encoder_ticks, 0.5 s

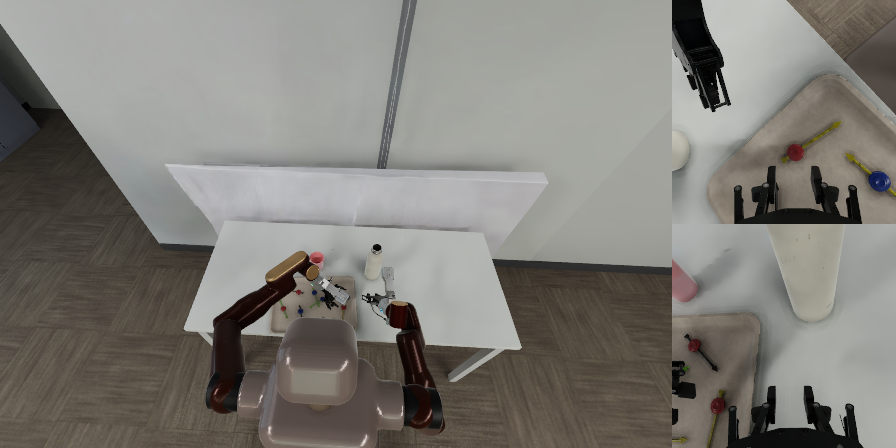R joints 4 20 -9 -119 67 68 -39, 440 -164 81, 61 26 -75, 16 -97 -20, 29. L joints -55 24 61 -83 12 9 -77, 416 -21 68, -6 -49 -87, -78 57 -26, 37. Camera -118 -35 1232, 63 4 -77, 7 -100 1
2093,2279,1947,696,2813,2822,1601,29,1418,2320,2737,1103,2186,2148,1171,37

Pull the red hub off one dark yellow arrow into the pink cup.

2197,2336,1900,749,3224,2824,1248,28,1185,2174,3030,1317,2035,2020,1141,36
